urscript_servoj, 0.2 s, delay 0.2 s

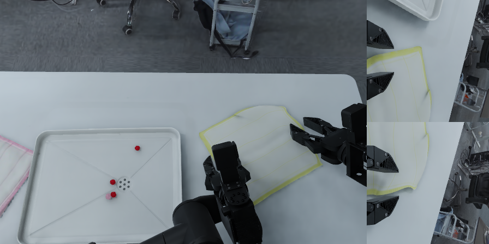R joints -6 -60 22 -97 -52 22 10, 540 -322 37, 72 38 -59, 46 -89 -1, 41. L joints -23 2 -65 -93 62 8 82, 440 -95 34, 75 7 -66, 21 -97 14, 41. Camera 152 -3 784, 47 0 -88, 0 -100 0
servoj([-0.1060, -1.0453, 0.3864, -1.6980, -0.9080, 0.3792, 0.1670]) # right
rq_move(157) # right
servoj([-0.4065, 0.0374, -1.1395, -1.6259, 1.0804, 0.1471, 1.4383]) # left
rq_move(157) # left

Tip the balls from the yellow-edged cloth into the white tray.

servoj([0.0415, -1.2852, 0.1926, -1.8980, -1.1536, 0.4171, 0.0995]) # right
rq_move(151) # right
servoj([-0.3938, 0.0914, -1.0102, -1.9578, 1.1829, 0.4445, 1.5700]) # left
rq_move(150) # left
